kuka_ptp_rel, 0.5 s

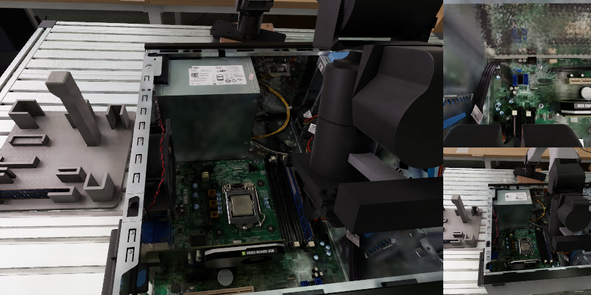R joints 22 134 117 -45 -1 -1, 488 202 67, 42 19 -89, 40 -92 0, 0. Camera 669 120 388, -59 -15 -79, -31 95 5

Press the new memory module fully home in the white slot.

PTP_REL {A1 -0.16, A2 0.40, A3 -1.32, A4 -1.26, A5 -0.24, A6 -0.09}
